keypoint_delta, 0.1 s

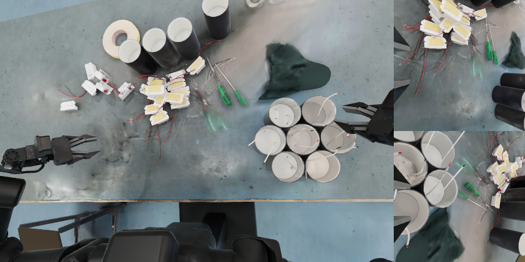R 271 619 96, -54 77 34, 52 0 85, 36. L -499 627 25, 61 76 21, 31 0 -95, 36. Camera 909, -21 97 10, 98 21 0

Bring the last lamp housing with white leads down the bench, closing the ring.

R514491487499500503508500508 L500500500501500496498500504
